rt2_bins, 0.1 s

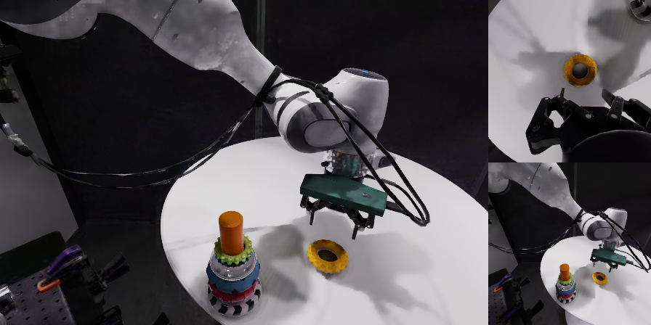R 639 -299 53, 1 2 -100, -31 95 1, 88. Camera 190 -491 481, 60 64 -49, 72 -69 -2

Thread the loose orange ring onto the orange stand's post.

0 128 128 128 128 128 128 0
